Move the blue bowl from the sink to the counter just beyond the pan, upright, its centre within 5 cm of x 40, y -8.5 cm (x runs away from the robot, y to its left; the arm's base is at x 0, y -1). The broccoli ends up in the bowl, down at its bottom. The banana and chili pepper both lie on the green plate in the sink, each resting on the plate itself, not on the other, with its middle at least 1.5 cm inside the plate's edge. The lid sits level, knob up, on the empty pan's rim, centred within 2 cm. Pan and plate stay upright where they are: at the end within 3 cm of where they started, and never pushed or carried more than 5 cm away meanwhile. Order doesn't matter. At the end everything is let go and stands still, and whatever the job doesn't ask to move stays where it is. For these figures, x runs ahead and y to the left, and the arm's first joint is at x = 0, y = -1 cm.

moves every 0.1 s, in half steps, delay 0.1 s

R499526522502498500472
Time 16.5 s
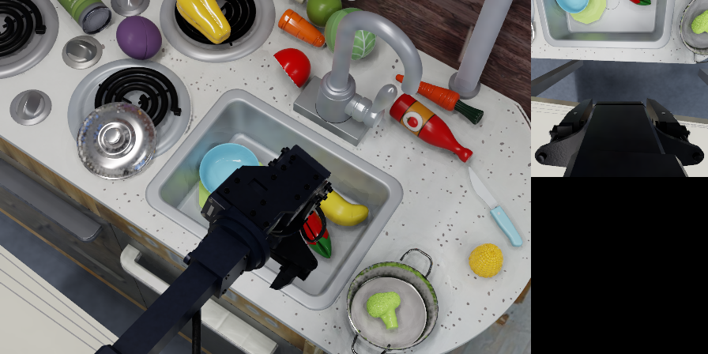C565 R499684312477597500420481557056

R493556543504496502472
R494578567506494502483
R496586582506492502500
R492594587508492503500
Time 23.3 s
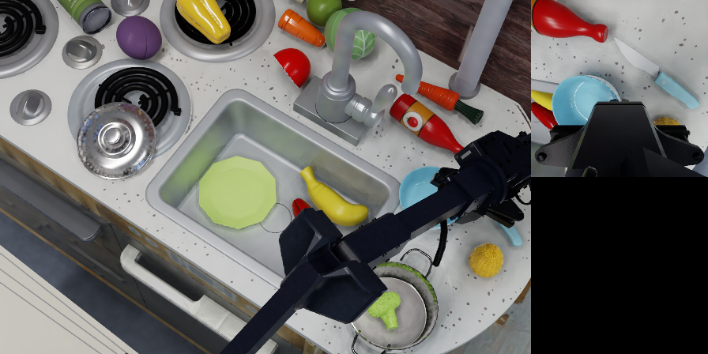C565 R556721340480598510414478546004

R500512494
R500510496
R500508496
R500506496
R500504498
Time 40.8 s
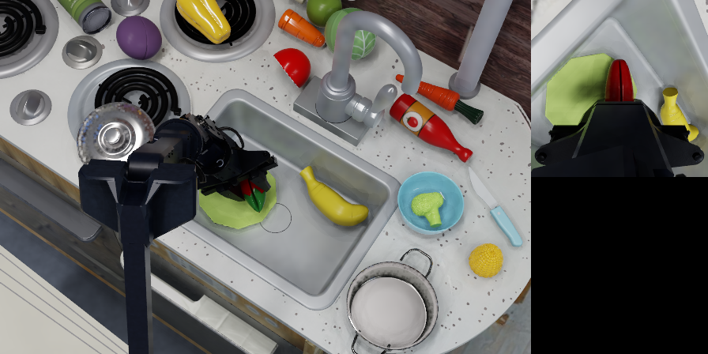C565 R499736357539592508410539480030

hold
hold
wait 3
R498498502500500500514
R498498502500500500513
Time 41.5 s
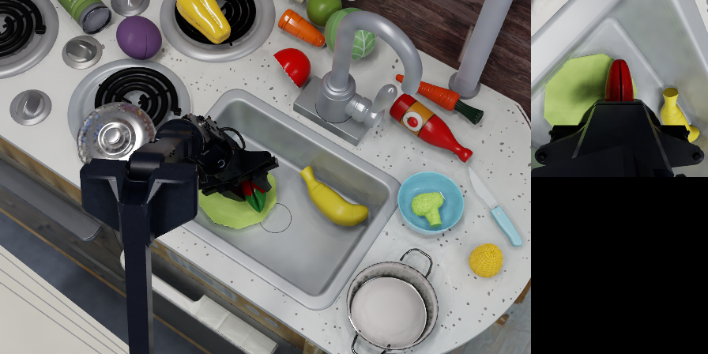C565 R499737357538592508410539480030

R500500500500500498510
hold
hold
hold
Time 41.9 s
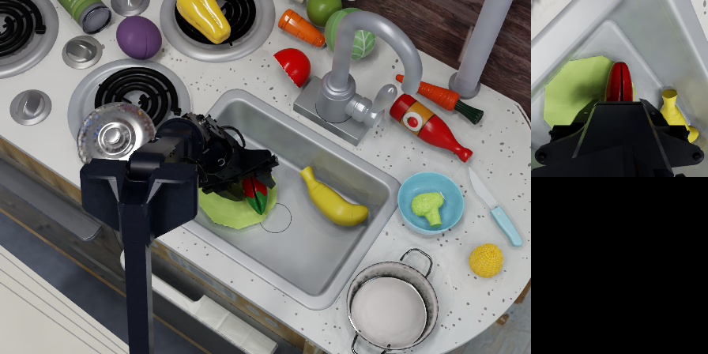C565 R499736357538592508410539481040

R487474493500496500500
R477448484500490498500
R503438478504472496500
R534440470504456494500
R558462462503446492500
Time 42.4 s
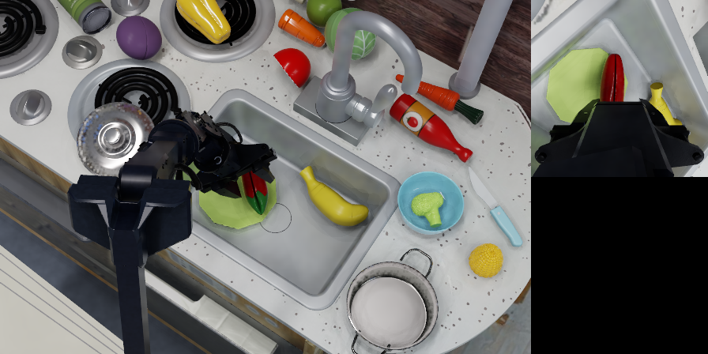C565 R499728355538591515414541470040

R573476459505442492500
R581494456503446492500
R583504458503452492500
R567524479502472496500
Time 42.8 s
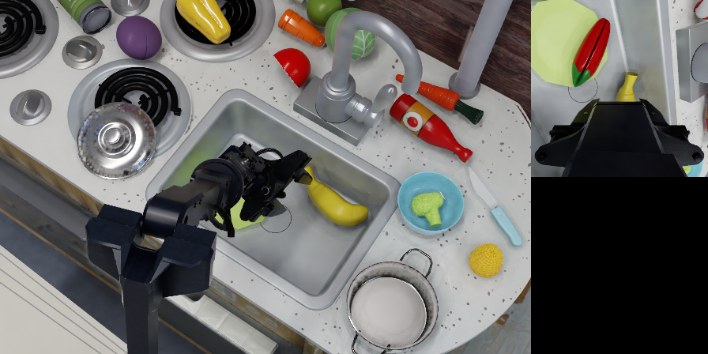C565 R512724351534588534436548440040

R548538495498490498500
R522530501
R504514502
hold
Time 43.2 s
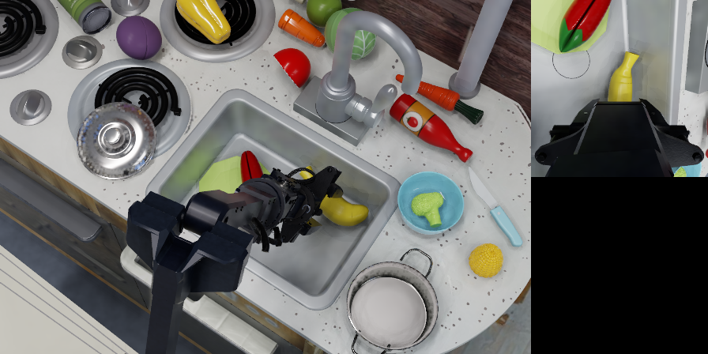C565 R520729349532587536444549433040

hold
hold
R507524514
R516546523502498502500
R515552519
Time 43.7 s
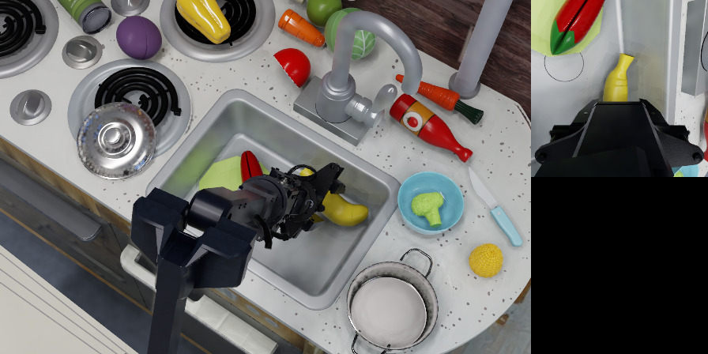C565 R521732352532587539444550434040

R513542511
R506522506
R502508500
hold
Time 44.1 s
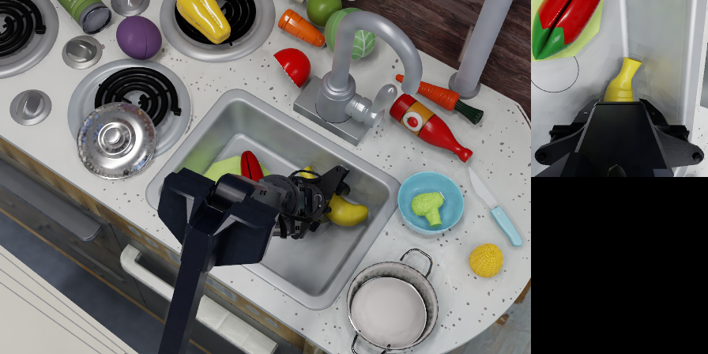C565 R523738354531587538444549433040

hold
R502500500500500500460
R502500500500500500460
R502500500500500498470
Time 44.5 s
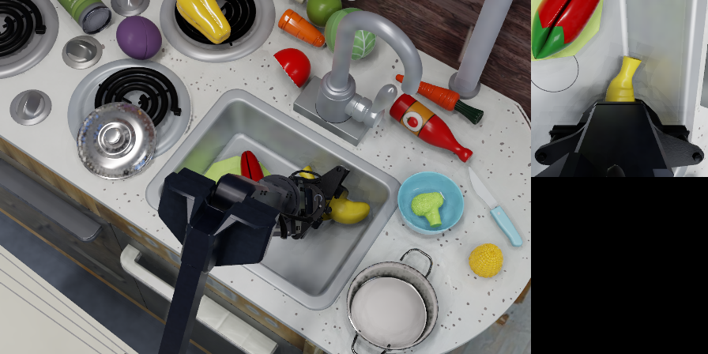C565 R523738353531587538444549433031

R500500500500500498470
R500500500500500500470
R489482493
R479464487
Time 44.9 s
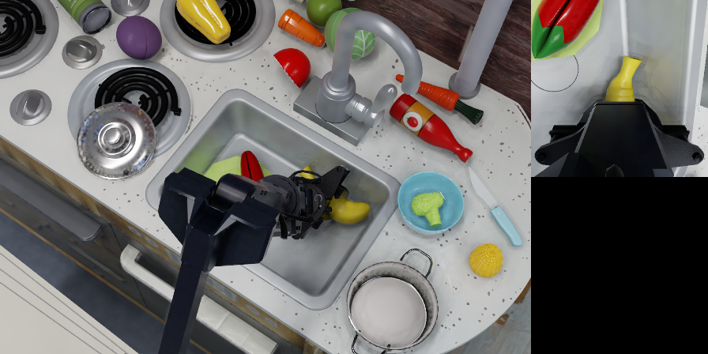C565 R523737353531587538445549433031

R477454482
R477446480
R485466487
R488486495
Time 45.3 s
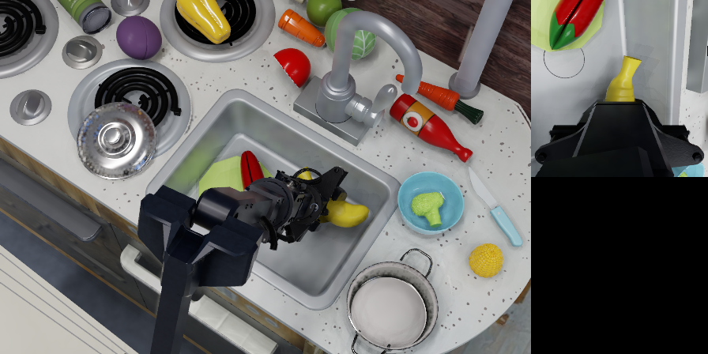C565 R521729350532587538443549434031

R492498499
R492500499
R492500497
R492498499
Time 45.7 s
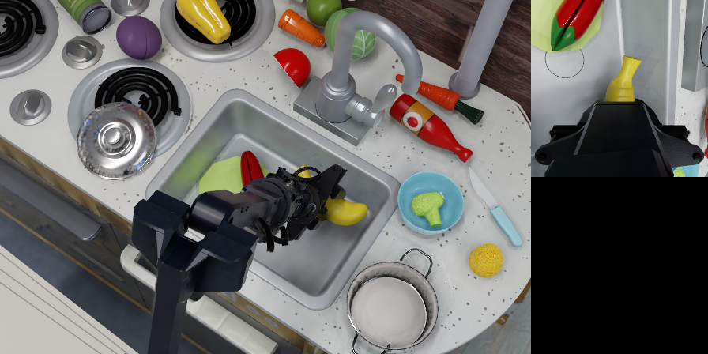C565 R521729349532587537443549434031

R494500498
hold
hold
hold
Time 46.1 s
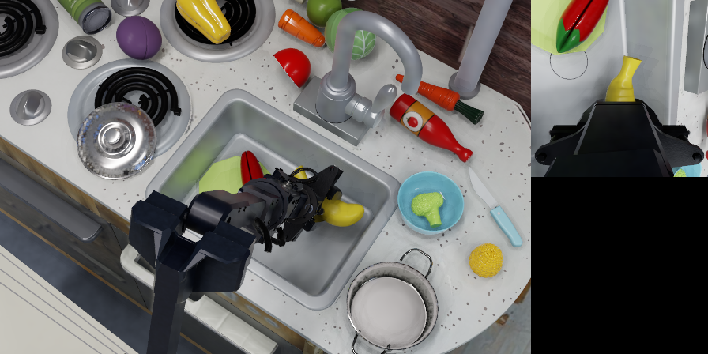C565 R520729349531587537443549433031

hold
R472494504498510502490
R444488508496518506490
R409478520493528509490
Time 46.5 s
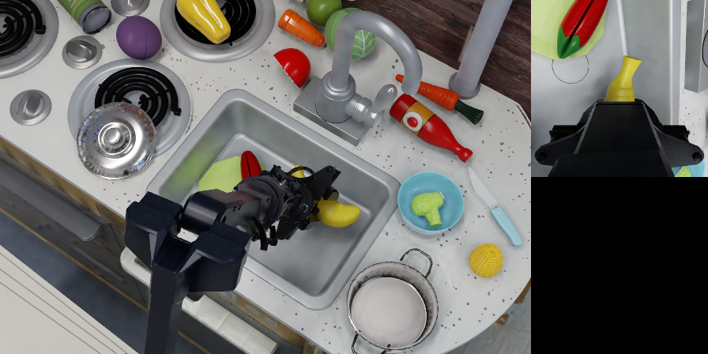C565 R515728350532588534437547438031

R392472527489540511490
R384484528489540513490
R386494532493538513490
R416520526493532511490
